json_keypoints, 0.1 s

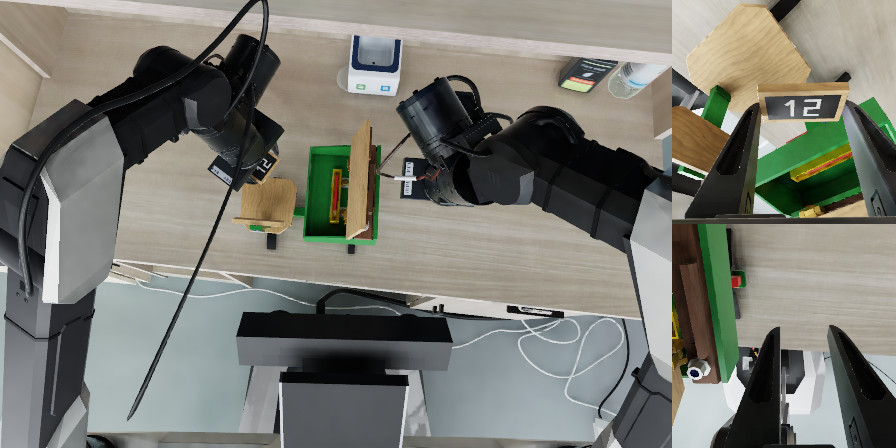R 355 -128 226, 28 3 -96, -4 -100 -4, 27. L 397 113 169, 5 -16 -99, 80 -58 14, 47. Camera 152 -2 830, 23 0 -97, 2 -100 0
{"right": {"points": [321.4, -131.0, 340.8, 355.8, -104.1, 226.6, 354.0, -151.1, 224.7]}, "left": {"points": [390.3, 132.0, 286.8, 423.5, 93.3, 173.2, 370.2, 132.3, 163.9]}}

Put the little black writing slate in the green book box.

{"right": {"points": [321.5, -130.9, 340.9, 355.9, -103.8, 226.7, 354.1, -151.1, 224.8]}, "left": {"points": [370.4, 97.9, 301.4, 383.8, 69.0, 185.2, 364.4, 76.7, 183.0]}}
